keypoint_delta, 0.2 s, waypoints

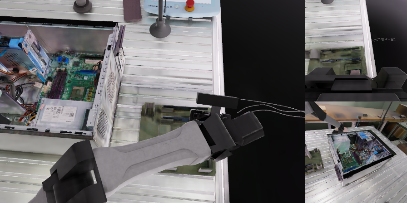R 129 651 206, 7 83 56, 99 2 -15, 50. Camera 676, -2 89 45, 100 2 0

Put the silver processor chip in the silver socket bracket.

R498499501495500498504501498
